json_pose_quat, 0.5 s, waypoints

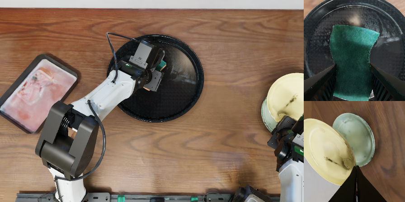R 238 -396 96, 52 -34 -79, -67 41 -62, 2. L 423 30 75, 41 -21 -89, -44 -90 0, 59. Camera 49 17 885, 33 1 -94, 1 -100 0
{"right": {"position": [0.238, -0.396, 0.096], "rotation": [0.152, -0.461, 0.825, -0.288], "gripper": 0.002}, "left": {"position": [0.423, 0.030, 0.075], "rotation": [0.055, 0.947, -0.217, 0.231], "gripper": 0.059}}

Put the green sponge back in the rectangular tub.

{"right": {"position": [0.292, -0.227, 0.098], "rotation": [0.205, -0.699, 0.656, -0.199], "gripper": 0.000}, "left": {"position": [0.400, 0.205, 0.111], "rotation": [0.022, 0.946, -0.237, 0.218], "gripper": 0.054}}
